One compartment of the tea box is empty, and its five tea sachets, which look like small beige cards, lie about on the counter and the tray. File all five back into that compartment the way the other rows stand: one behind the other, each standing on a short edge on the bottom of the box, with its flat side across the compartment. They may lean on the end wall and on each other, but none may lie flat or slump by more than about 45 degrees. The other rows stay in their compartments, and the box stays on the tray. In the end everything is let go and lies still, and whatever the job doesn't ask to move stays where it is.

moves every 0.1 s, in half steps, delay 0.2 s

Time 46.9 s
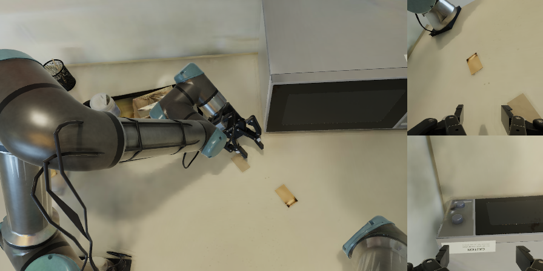C560 R617614333503588547400499509087 L515707343556566451418552476055

L565528401443476546500
L558526410449480543500
L549522419457482539500
L542518432464486534500
L532514445473490527500
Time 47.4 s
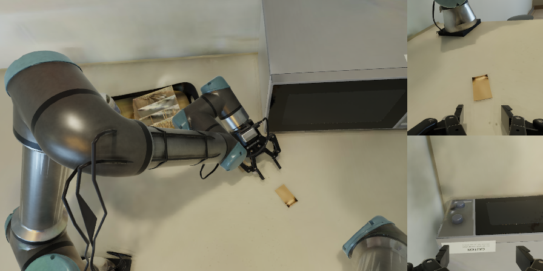C560 R617614333503588547400499509087 L526712327549561437414520453055

L523510460480492520500
L515506475489496513500
L510502485493498507500
L507500493
L504498496
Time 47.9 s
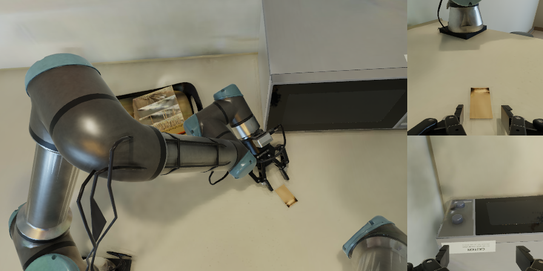C560 R617614333503588547400499509087 L530714320544558431415501447055

L502498498
hold
hold
hold
L502502498500500500487
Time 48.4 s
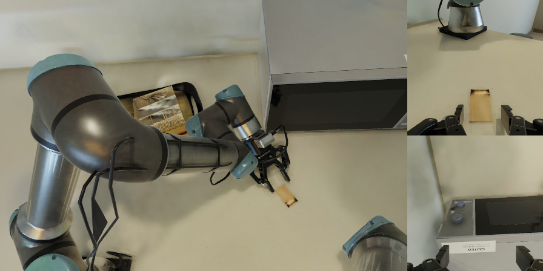C560 R617614333503588547400499509087 L530714319544558431415500447055

L502504496500500500487
L504506496500500500487
L504508496
L502508496500500500495
L502508496
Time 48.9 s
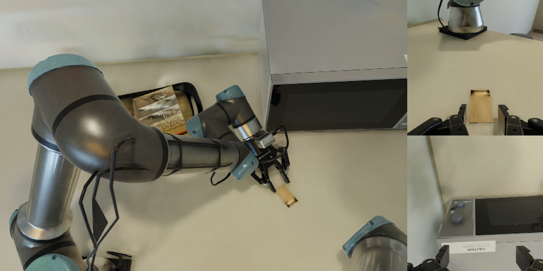C560 R617614333503588547400499509087 L531714319543557431415499447044

L502508496
L502508496
L502508496
L502508496
L500508496
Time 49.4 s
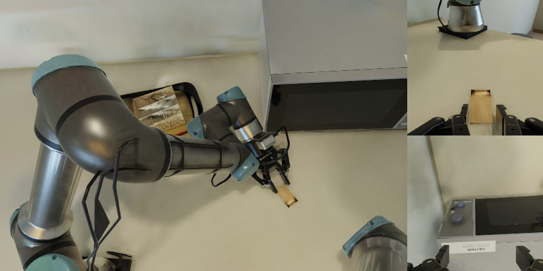C560 R617614333503588547400499509087 L531715318543557431415499447041

L500508498
L500510498
L498510500
L498508500
L498506500
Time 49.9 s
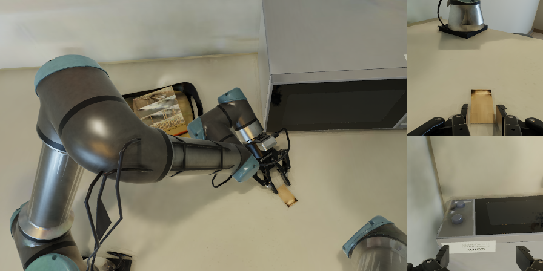C560 R617614333503588547400499509087 L532716318543557431415499447041

L498506500
L498504500
hold
hold
hold
hold
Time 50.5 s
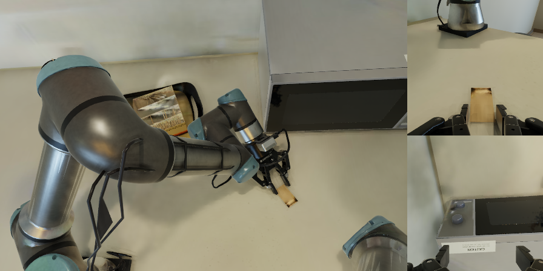C560 R617614333503588547400499509087 L532717318543557431415500447041

hold
L500502500
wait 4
L500502500500500500494
L500500500500500500494
L500500500500500500494
hold
L500502500500500500463
L500502500500500500465
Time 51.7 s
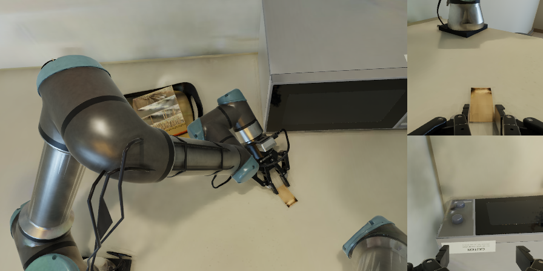C560 R617614333503588547400499509087 L532717318544557431415500447037

L500502500500500500465
L500502500500500500465
L498502500500500500466
L498502500500500500466
L498502500500500500466
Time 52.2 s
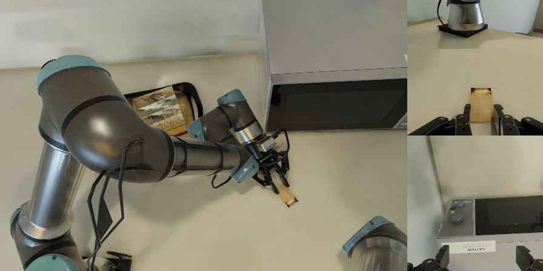C560 R617614333503588547400499509087 L532717318544557431415500447034

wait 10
L500494500
L500488500
L500464500
L500442500
L475412525515506496490
L446390548529512489490
L422376572542518485490
L404368586552524482490
L422396570542520485490
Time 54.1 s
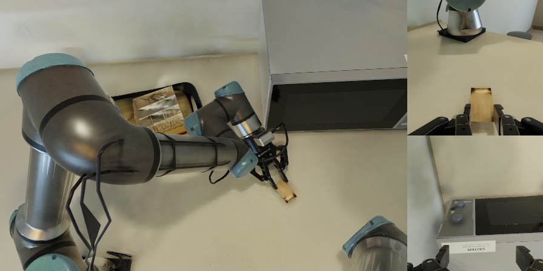C560 R617614333503588547400499509087 L529708320543560433414504448034

L415396573544520485490
L411392577546522483490
L402382586550522481490
L422404570540518484490
L417398573542520485490
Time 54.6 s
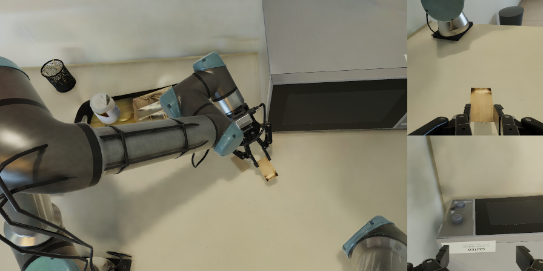C560 R617614333503588547400499509087 L516692332542571444411522461034

L442424552532514487490
L462444538523510491490
L477464522515506496490
L491480511506502497490
L495486506
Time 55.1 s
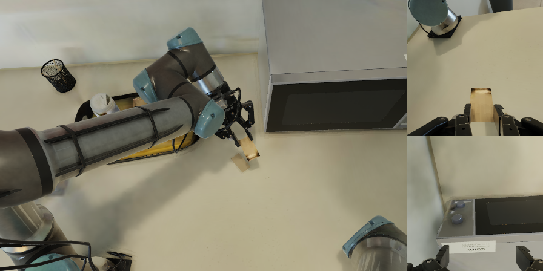C560 R617614333503588547400499509087 L505680341543578454410535474034

L500490504
L502492502
L502494500
hold
hold
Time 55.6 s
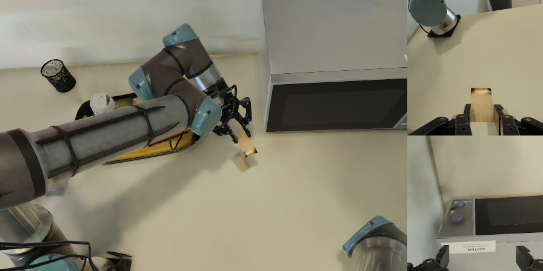C560 R617614333503588547400499509087 L504678342543578456410536476034

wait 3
L498504504504502500490
L488510515510506499490
L472516531522512498490
L454524553537520496490
L433530575549528495490
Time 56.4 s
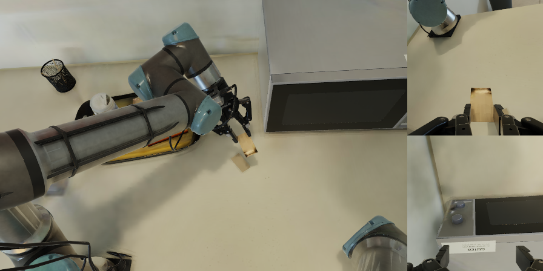C560 R617614333503588547400499509087 L504678343543579456410537477034

L415532595563536495490
L397534613573542498490
L381530628580548503490
L366526640584552507490
L353518645587554516490
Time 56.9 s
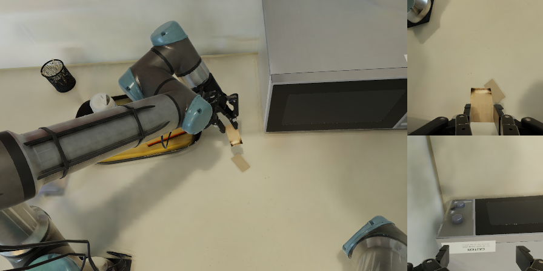C560 R617614333503588547400499509087 L494682354540587472409542501034

L345510646586556522490
L339500643581554527490
L338490635577552533490
L341484623570548536490
L351478606562542535490
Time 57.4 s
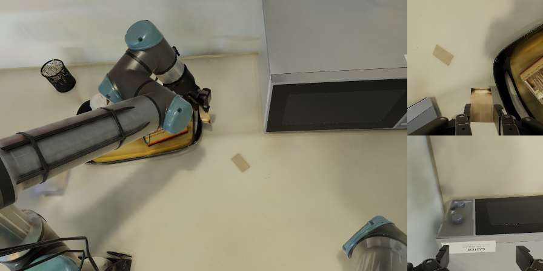C560 R617614333503588547400499509087 L473684376529595504413525542034

L367476590553536534490
L390478570541528531490
L418482549530520523490
L446488532518512516490
L468494519511508509490
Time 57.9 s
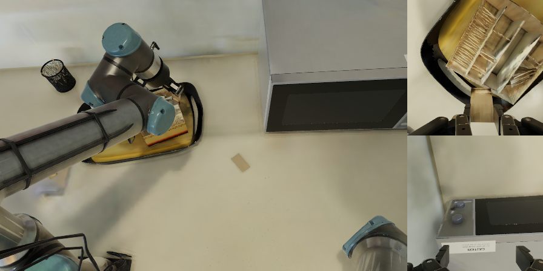C560 R617614333503588547400499509087 L452681391516594529423494563034

L483498508506504505490
L489500505
L494500501
L496500502
hold
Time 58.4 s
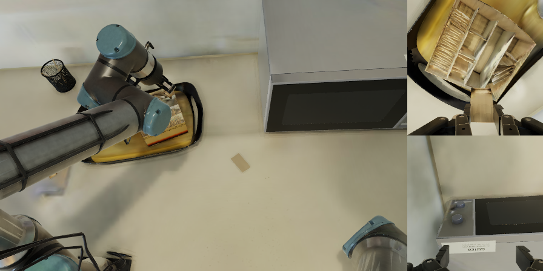C560 R617614333503588547400499509087 L447680394513593534426486566034

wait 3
L500512498
L498524498
L496536500
L496544500
L496548500
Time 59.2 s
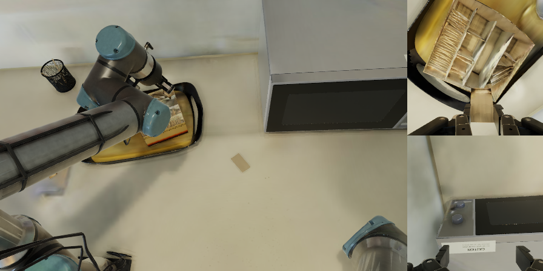C560 R617614333503588547400499509087 L447681394513593534426486566034

L498550500
L500552500
L500544500
L500540500496514500490
L500536500492526497490
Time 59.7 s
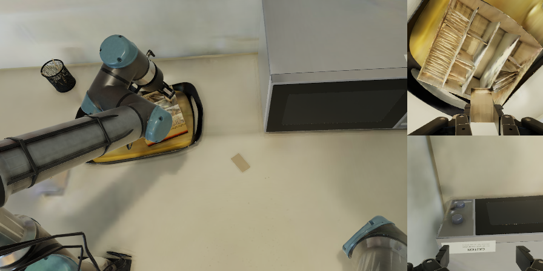C560 R617614333503588547400499509087 L446688395513593535426486566034

L500534500488538497490
L500534502487546494490
L500532504485550494490
L500534502485552494490
L500532502485550494490
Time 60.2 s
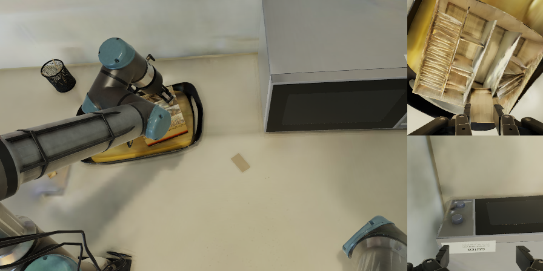C560 R617614333503588547400499509087 L446693395518594529436490576034

L500532502487548494490
L502528502489540495490
L502524502490532497490
L502520502494522497490
L502516502496514498490
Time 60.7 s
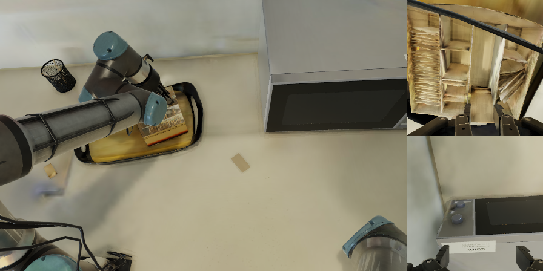C560 R617614333503588547400499509087 L446698395527595516457497590034

L502512500496508500514
L502508500498504500510
L502504500498502500510
L500502500498502500510
L500502500498500500510
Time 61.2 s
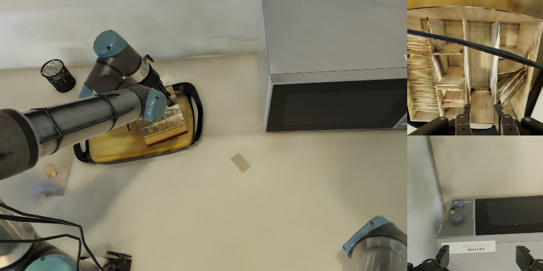C560 R617614333503588547400499509087 L446700395528595512464499593034

L500500500
L500470500
L500442500
L467410486496484504510
L433386472493470507510
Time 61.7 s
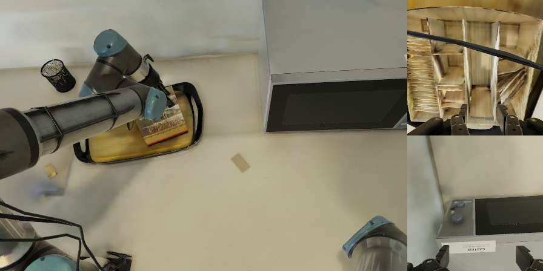C560 R617614333503588547400499509087 L446699395528595511464500593044

L400372459489456513510
L379366450484446514510
L402396459489456513500
L396394456487454513500
L390392454486450515500
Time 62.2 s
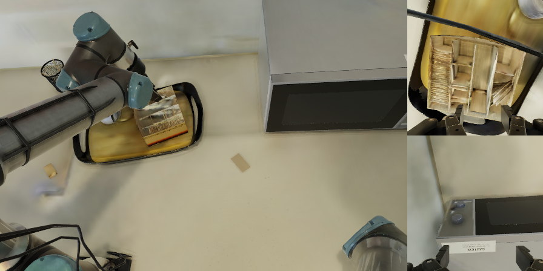C560 R617614333503588547400499509087 L436683391523597510450503586054

L379382448484446516500
L404404459489456513500
L398398456487454513500
L392394454487452513500
L379382448484446514500
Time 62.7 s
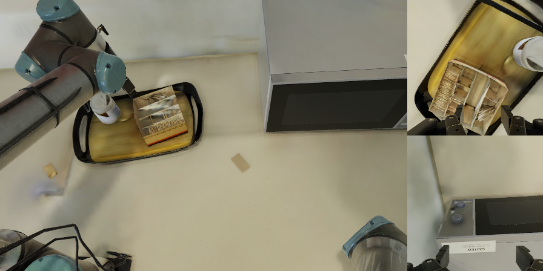C560 R617614333503588547400499509087 L420668384513599507430505571054

L404404459489456513500
L431432470491468509500
L460460481495482506500
L479478490498490502500
L491488495
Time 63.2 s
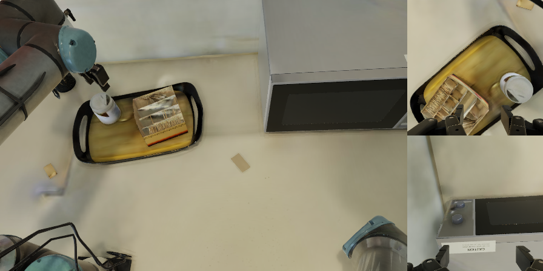C560 R617614333503588547400499509087 L405654378506600502415504553054

L496492498
L498496500
hold
hold
hold
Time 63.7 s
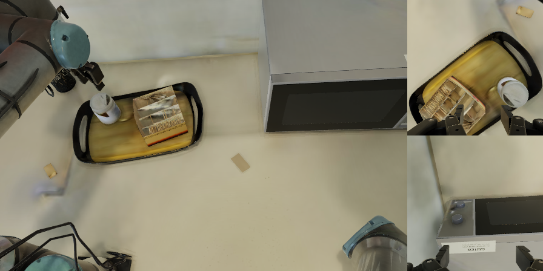C560 R617614333503588547400499509087 L403651377505600501413504550054

hold
L490512503496496502500
L457544503484482502500
L407588502464460502500
L348638493441436503500
L296684473421412501500
L326654472434426501500
L301676446422412499500
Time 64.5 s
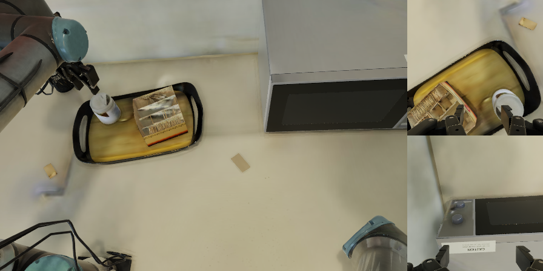C560 R617614333503588547400499509087 L393660378505599490407508536054

L354630453442434498500
L327654424428418496500
L310672396416406493500
L347642408430424492500
L342650386425416490500
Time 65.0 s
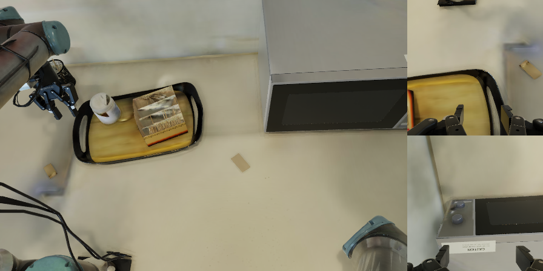C560 R617614333503588547400499509087 L366684371517590459401514491054

L355644377425418488500
L369634375429422486500
L397608392441436487500
L432574424459456491500
L461544453475474493500
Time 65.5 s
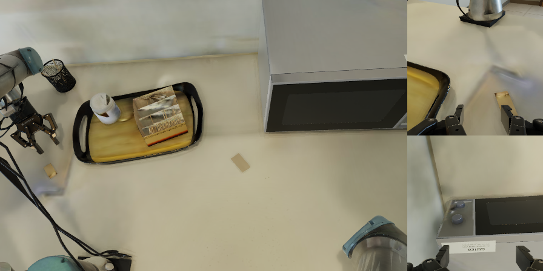C560 R617614333503588547400499509087 L342707354543568441416506446054

L481524474486486496500
L491512487492494497500
L497506494
L498504496
hold
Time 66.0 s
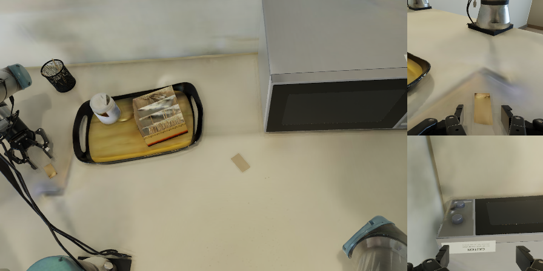C560 R617614333503588547400499509087 L336714347554558439425500434054

hold
hold
hold
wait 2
L502502500502500500480
L502502500502502500480
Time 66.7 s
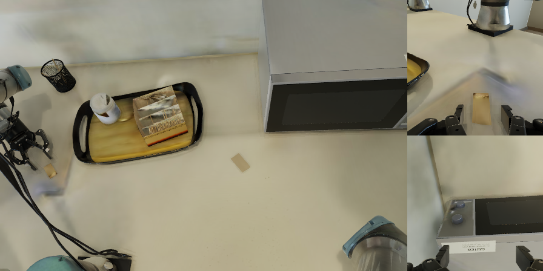C560 R617614333503588547400499509087 L335714346555557439426500433054

L502504498502502500480
L502504496
L502504496500502500490
L502506496
L502506496
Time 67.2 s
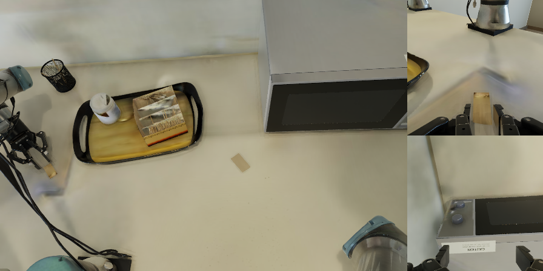C560 R617614333503588547400499509087 L336715346555557439425500434034

L500506496
L500506496
L500508498
L500508498
L500510498
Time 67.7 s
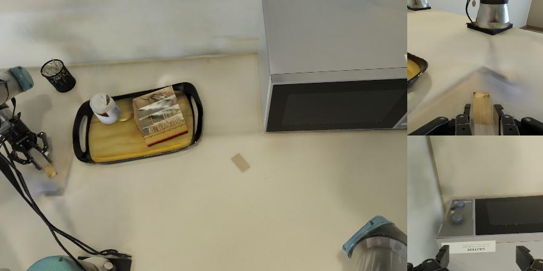C560 R617614333503588547400499509087 L336715346554557439425500434034

L500508498
L500506498
L500504498
hold
hold
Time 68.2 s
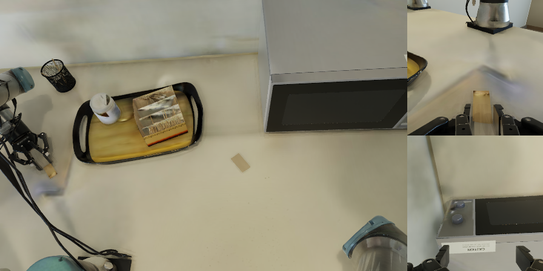C560 R617614333503588547400499509087 L336716346554557439425500434034

hold
hold
L500502500
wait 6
L500500500500500500493
L500500500500500500493
L500500500500500500493
hold
L500500500500500502471
L500498502500500502473
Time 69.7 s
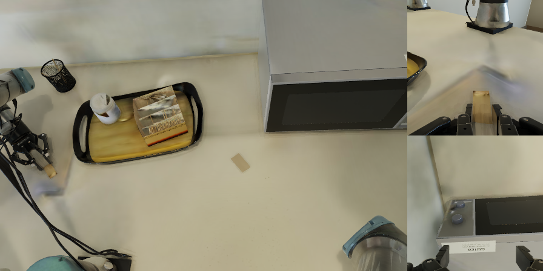C560 R617614333503588547400499509087 L336717346554557438425500434029

L500498502500500502473
L500498502500500502473
L498498500500500500475
L498498500500500500475
L498498500502500500475
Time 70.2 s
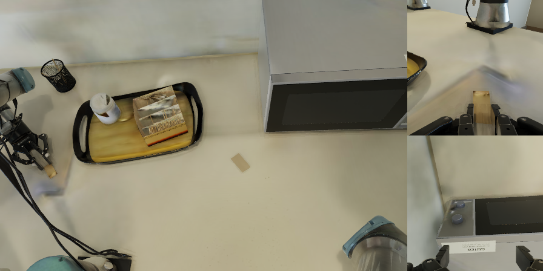C560 R617614333503588547400499509087 L336717346554557438425500434026

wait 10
L500492502
L500484502
L500462502
L500438502
L532412516512512499490
L565390531524524499490
L596376545535534496490
L617370551541542495490
L594398543535534496490
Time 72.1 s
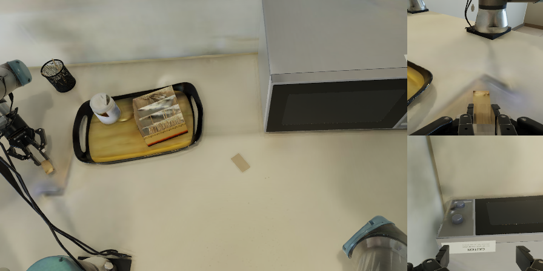C560 R617614333503588547400499509087 L339707347552559438422503437026

L600396543537536496490
L606394546537538496490
L617382551541542495490
L594406541533532496490
L600400543535534496490
